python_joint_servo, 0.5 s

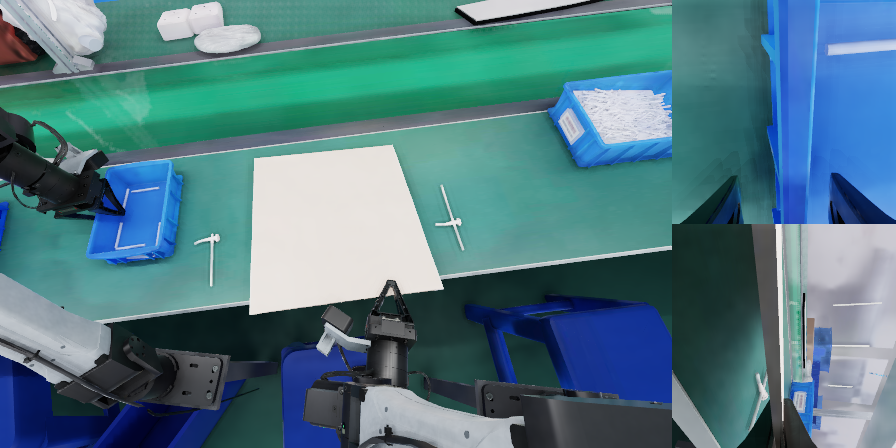R joints 91 113 49 -46 79 21, 160 -59 67, 98 -5 -19, 19 -2 98, 3. L joints 39 115 80 -61 7 27, 281 507 29, 0 -15 -99, 21 -97 15, 44. Camera 49 -4 556, 41 8 -91, 9 -100 -5
right.servo_j([1.594, 1.974, 0.851, -0.795, 1.371, 0.358])
right.gripper.move(0.003)
left.servo_j([0.674, 2.002, 1.396, -1.059, 0.124, 0.471])
left.gripper.move(0.044)

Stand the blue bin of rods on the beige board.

right.servo_j([1.584, 2.075, 0.857, -0.761, 1.410, 0.369])
right.gripper.move(0.000)
left.servo_j([0.674, 1.996, 1.396, -1.058, 0.126, 0.471])
left.gripper.move(0.045)
